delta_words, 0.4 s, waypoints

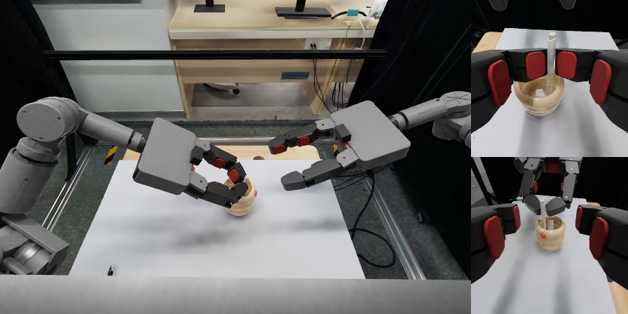R 124 476 386, -93 34 -16, -16 1 99, 106. L 29 534 357, 83 56 -1, -1 0 -100, 2. Base. Camera 671, 0 76 65, 100 0 0

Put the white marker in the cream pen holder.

R right 0 tipaway 0 L down 2 away 2 tipaway 0 close 2 B500500500
